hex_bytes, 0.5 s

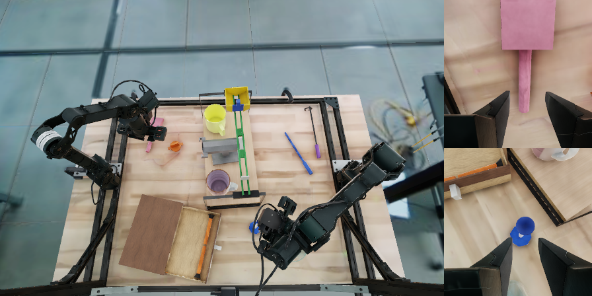R 123 892 121, -44 86 24, 48 0 88, 25. L -321 984 473, 0 100 -1, 98 0 -19, 35. Camera 1036, -2 92 40, 100 2 0

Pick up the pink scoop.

800800800800800800AF68007FC95180080080089C
